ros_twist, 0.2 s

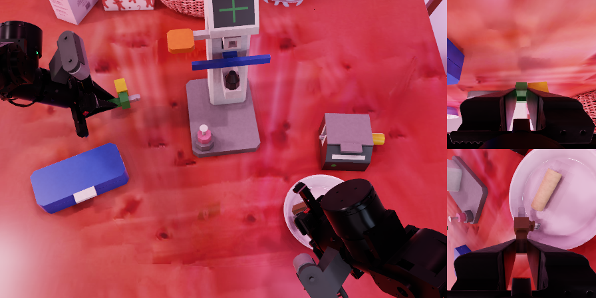R 229 -120 70, 50 37 -78, -56 -55 -62, 14. L 459 220 54, 28 -63 -72, 94 33 8, 14. Camera 0 0 711, 48 1 -88, 2 -100 0

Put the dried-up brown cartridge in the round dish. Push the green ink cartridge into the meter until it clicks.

right_twist: {linear: {x: -0.001, y: 0.004, z: -0.033}, angular: {x: 0.00, y: 0.00, z: 0.00}}
right_gripper: {position: 0.000}
left_twist: {linear: {x: 0.003, y: 0.000, z: 0.004}, angular: {x: 0.00, y: 0.03, z: -0.03}}
left_gripper: {position: 0.000}
